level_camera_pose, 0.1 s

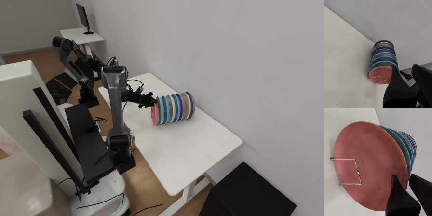R -50 609 794, 77 53 36, 58 -81 -6, 26. L -258 519 1017, 96 26 -5, 20 -84 -51, 32. Camera 805, 0 64 77, 100 0 0
R487652448577553536558419494026 L435630504596526495520416449032

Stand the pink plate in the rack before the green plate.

R484649447577552536558419493026
